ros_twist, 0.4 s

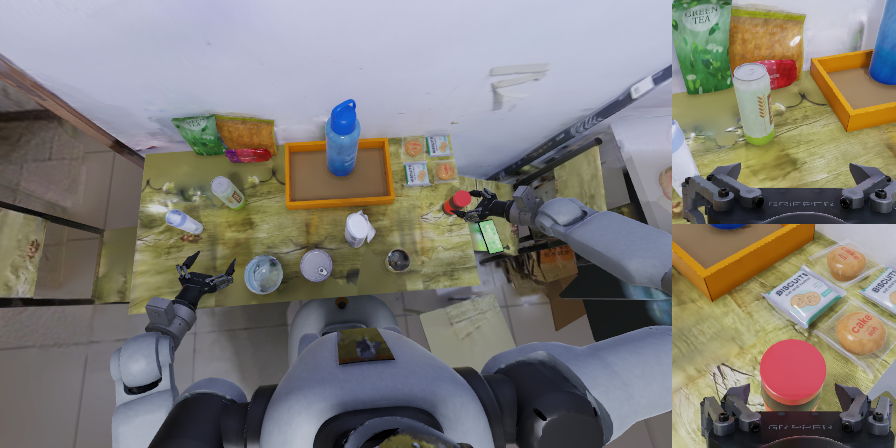R 436 -411 72, 46 45 -77, 71 -71 0, 81. L 300 349 191, 78 -21 -59, -27 -96 -2, 102. Camera 160 34 957, 25 -3 -97, -8 -100 1

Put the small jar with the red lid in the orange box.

right_twist: {linear: {x: 0.007, y: 0.007, z: -0.013}, angular: {x: 0.00, y: 0.00, z: 0.00}}
right_gripper: {position: 0.041}
left_twist: {linear: {x: 0.000, y: 0.000, z: 0.000}, angular: {x: 0.00, y: 0.00, z: 0.00}}
left_gripper: {position: 0.102}
